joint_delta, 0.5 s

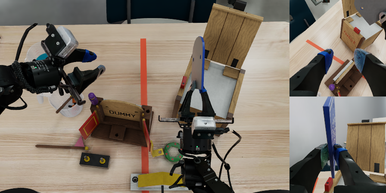R joints -7 16 -33 83 26 -29 51, 320 -116 259, 92 -3 39, -2 -100 -3, 5. L joints -44 -68 51 103 -73 -27 24, 338 98 314, 48 -76 -43, -84 -55 4, 31. Camera 1 2 865, 43 0 -90, 0 -100 0

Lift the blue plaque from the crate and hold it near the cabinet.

R530518511463297432423495 L563550413580339693608501
